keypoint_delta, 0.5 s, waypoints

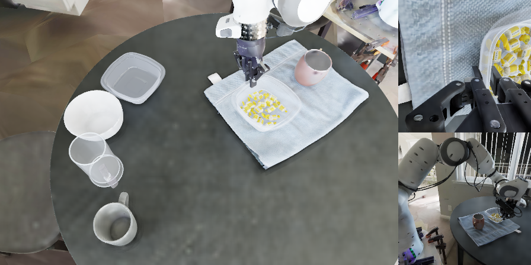R 154 689 531, 13 97 -19, 55 -23 -80, 17. Camera 763, 0 89 46, 100 1 0

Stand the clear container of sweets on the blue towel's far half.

R495517498492506513519492479
